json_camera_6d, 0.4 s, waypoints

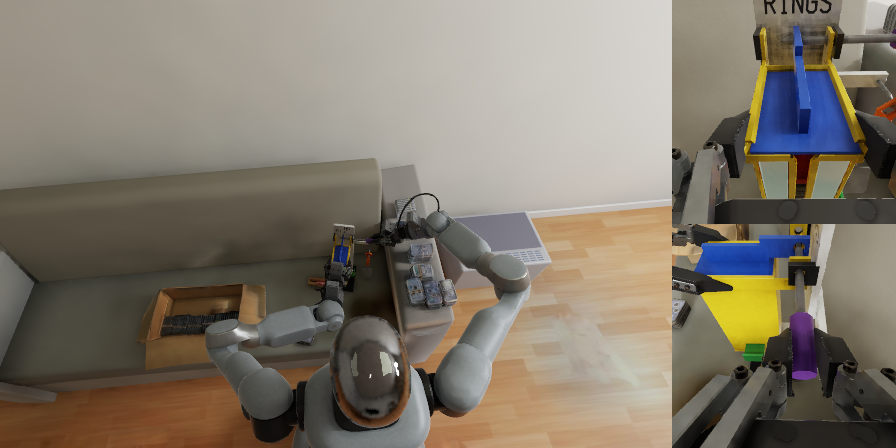R 143 70 1424, -79 24 56, 14 -82 55, 18. L 18 140 1414, 14 -61 78, 99 11 -10, 69. Camera 1534, -3 -56 -83
{"right": {"position": [0.143, 0.070, 1.424], "rotation": [-0.593, -0.513, -0.620, 0.140, -0.825, 0.548], "gripper": 0.018}, "left": {"position": [0.018, 0.140, 1.414], "rotation": [0.024, -0.787, -0.617, 0.989, 0.108, -0.099], "gripper": 0.069}}

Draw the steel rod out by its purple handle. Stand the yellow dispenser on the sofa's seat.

{"right": {"position": [0.175, 0.073, 1.421], "rotation": [-0.594, -0.512, -0.621, 0.139, -0.825, 0.548], "gripper": 0.000}, "left": {"position": [0.018, 0.140, 1.413], "rotation": [0.015, -0.782, -0.623, 0.990, 0.101, -0.102], "gripper": 0.028}}
